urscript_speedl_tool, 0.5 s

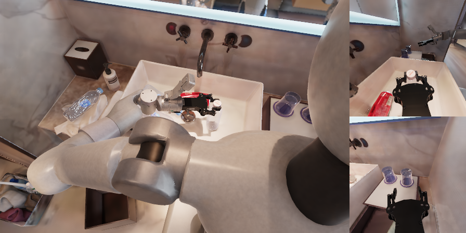R 591 609 317, 2 29 96, 100 0 -2, 71. L 154 591 423, 99 14 7, 7 0 -100, 30. Camera 804, -1 85 53, 100 1 0

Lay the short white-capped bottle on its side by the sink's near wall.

speedl(in_tool([0.000, 0.000, 0.000, 0.00, 0.00, 0.00]), a=5) # right
rq_move(0) # right
speedl(in_tool([0.037, 0.000, -0.004, 0.00, 0.00, 0.00]), a=5) # left
rq_move(255) # left
